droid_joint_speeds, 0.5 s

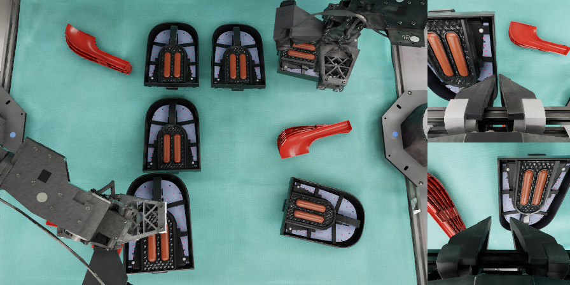R joints -28 -8 41 -1 56 -20, 129 -232 97, 2 0 -100, 99 -13 2, 26. L joints -27 8 11 -1 73 60, -173 130 147, 1 3 -100, -5 100 3, 2. Camera -192 -10 791, 23 -1 -97, 1 -100 1

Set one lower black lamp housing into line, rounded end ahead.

[0.00, 0.00, 0.00, 0.00, 0.00, 0.00, 0.63, -0.01, 0.21, 0.22, 0.01, -0.44, 0.03, 1.00]
